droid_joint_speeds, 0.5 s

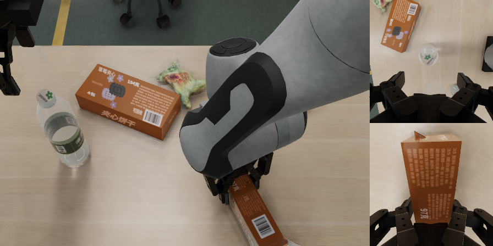R joints -1 9 27 -158 -5 146 -41, 255 -109 32, -32 -13 -94, 45 -89 -3, 53. L joints 0 -40 1 -153 -1 112 45, 328 247 314, -3 -3 -100, -100 -1 3, 85. Camera -45 -18 817, 50 3 -87, 5 -100 0

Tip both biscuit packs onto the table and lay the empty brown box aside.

[-0.01, 0.00, 0.01, 0.00, 0.00, 0.00, 0.01, 0.92, 0.00, 0.00, 0.00, 0.00, 0.00, 0.00, 0.00, 0.00]
